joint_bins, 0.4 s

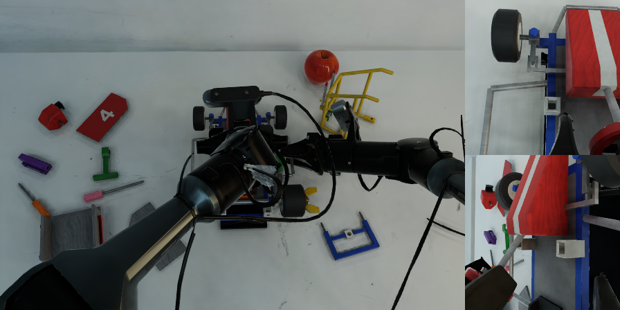R joints 3 129 -82 87 54 -51, 485 -90 67, 33 83 -46, 4 -50 -87, 21. L joints -40 126 -109 36 50 -63, 482 6 122, 64 2 -77, 5 -100 2, 53. Camera 97 23 684, 53 0 -85, -1 -100 0

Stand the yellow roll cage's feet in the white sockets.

129 128 129 129 128 127 55 129 128 128 128 128 129 135
